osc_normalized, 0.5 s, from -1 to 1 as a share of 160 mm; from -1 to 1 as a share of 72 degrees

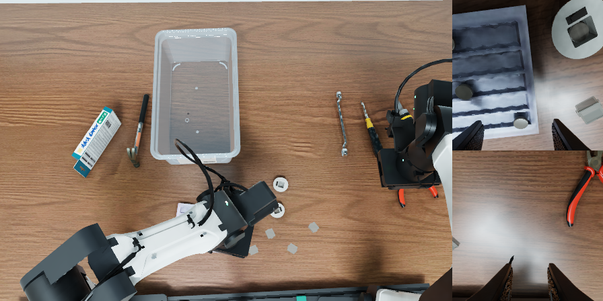R 246 -290 142, -1 1 -100, 4 -100 -1, 26. L 147 32 34, 0 -1 -100, -22 -98 1, 48. Camera 24 4 926, 34 3 -94, 0 -100 -3

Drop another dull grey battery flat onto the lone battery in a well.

[0.000, 0.000, 0.000, 0.000, 0.000, 0.000, 0.50, 0.003, 0.028, -0.042, 0.022, 0.011, -0.021, 0.03]
